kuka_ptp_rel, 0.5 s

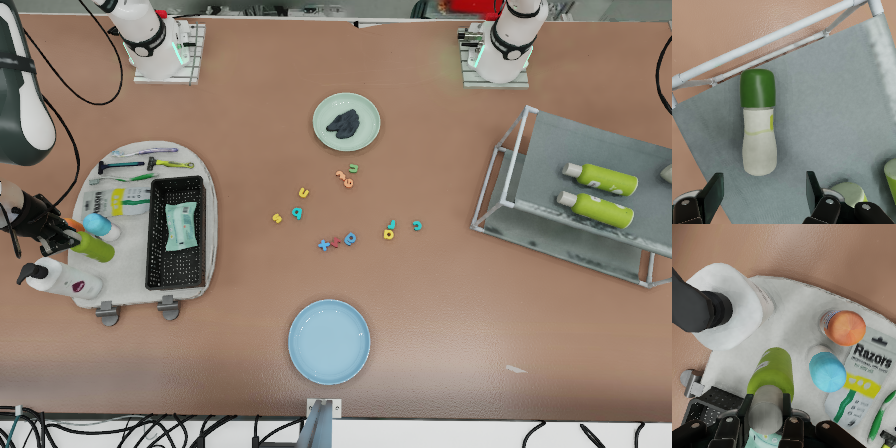R joints -6 17 4 -103 3 121 58, 633 -537 220, 1 5 -100, -88 -47 -3, 28. L joints 18 1 13 -117 -4 115 -15, 478 783 279, 1 -5 -100, 72 -69 4, 70. Camera 882 21 1035, -33 0 -95, 0 100 1

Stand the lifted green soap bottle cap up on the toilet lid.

R: PTP_REL {A1 -0.51, A2 -0.17, A3 0.51, A4 -0.34, A5 -0.02, A6 0.43, A7 -0.22}
R: GRIP(0.0)
L: PTP_REL {A1 0.00, A2 -0.07, A3 -0.01, A4 -0.06, A5 0.03, A6 0.11, A7 -0.11}
L: GRIP(69.7)
